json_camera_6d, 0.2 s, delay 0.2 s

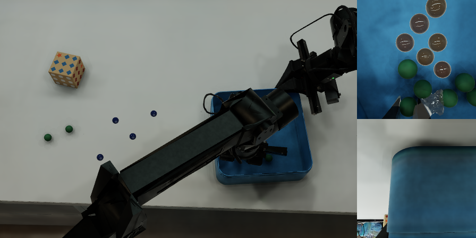R 217 -64 916, -64 35 68, 5 91 -41, 3. L 130 77 893, 5 32 95, 98 15 -11, 15. Camera 872, -2 -40 -91
{"right": {"position": [0.217, -0.064, 0.916], "rotation": [0.763, 0.228, 0.604, 0.055, 0.909, -0.413], "gripper": 0.003}, "left": {"position": [0.130, 0.077, 0.893], "rotation": [0.179, -0.936, 0.304, 0.982, 0.153, -0.107], "gripper": 0.015}}

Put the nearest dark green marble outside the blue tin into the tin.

{"right": {"position": [0.217, -0.064, 0.916], "rotation": [0.763, 0.229, 0.605, 0.055, 0.909, -0.413], "gripper": 0.000}, "left": {"position": [0.130, 0.076, 0.892], "rotation": [0.179, -0.936, 0.304, 0.982, 0.153, -0.107], "gripper": 0.030}}
